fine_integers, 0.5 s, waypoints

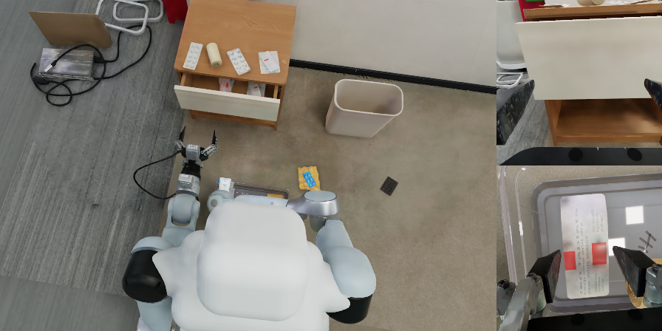R 317 115 31, 25 0 -97, -4 -100 0, 54. L 487 214 385, 100 -3 -8, -3 -100 -3, 101. Camera -5 9 1549, 30 2 -95, 10 -100 1
31696,11488,3127,-31165,593,-3895,5377,48734,21423,38504,-23114,598,-21256,10140

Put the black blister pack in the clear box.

29899,9304,11127,-31232,385,-3750,5485,48733,21424,38504,-23114,597,-21256,10140
